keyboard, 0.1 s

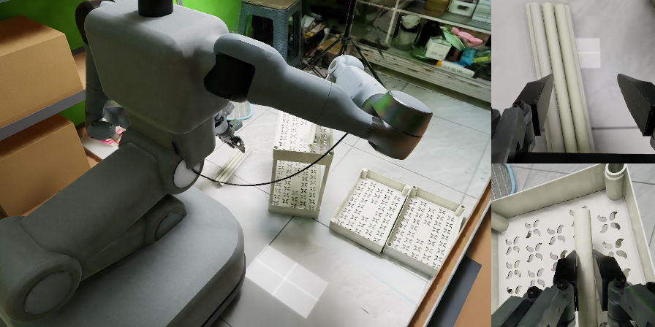R 273 718 1094, -6 80 59, 93 26 -25, 14. L -26 961 1143, 34 88 33, 78 -7 -62, 56. Camera 1054, 0 67 74, 100 0 0

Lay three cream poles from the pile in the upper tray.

R> d1 f2 x14 L> w2
